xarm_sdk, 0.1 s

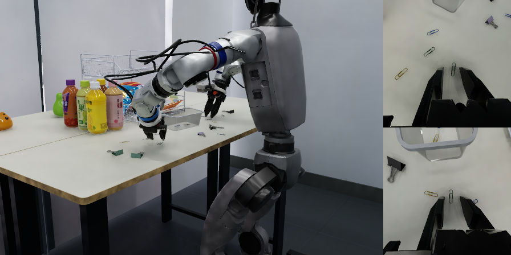R 290 -154 19, 14 42 -90, 94 -35 -1, 31. L 236 202 22, 24 -58 -77, -92 -38 0, 31. Camera -522 1077 351, 57 -78 -25, -81 -59 0
right.set_servo_cartesian([289.7, -153.8, 19.3, -179.2, -26.2, 69.2])
right.set_gripper_position(319)
left.set_servo_cartesian([236.2, 202.3, 21.8, 180.0, -39.2, -67.5])
left.set_gripper_position(319)

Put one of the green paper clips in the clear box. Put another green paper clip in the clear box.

right.set_servo_cartesian([288.3, -153.0, 9.2, -179.2, -26.3, 69.4])
right.set_gripper_position(320)
left.set_servo_cartesian([232.1, 202.4, 9.4, 179.8, -38.7, -67.8])
left.set_gripper_position(324)
